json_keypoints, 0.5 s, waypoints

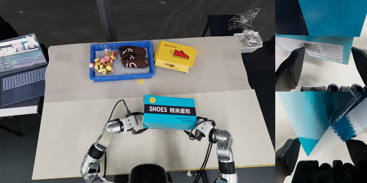R 297 -213 124, 52 64 -56, 83 -53 17, 70. L 317 4 128, 29 -88 -37, -95 -24 -19, 69. Camera 38 23 1063, 42 1 -91, -2 -100 -2
{"right": {"points": [235.1, -290.3, 192.1, 259.8, -189.6, 116.7, 335.1, -237.0, 132.1]}, "left": {"points": [281.9, 110.3, 172.4, 274.7, -6.2, 120.1, 359.2, 14.8, 136.7]}}

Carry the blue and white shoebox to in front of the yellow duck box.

{"right": {"points": [222.2, -314.3, 165.9, 257.7, -214.4, 95.3, 325.8, -263.2, 112.3]}, "left": {"points": [312.1, 51.3, 144.7, 281.3, -62.9, 96.3, 367.0, -60.2, 115.2]}}
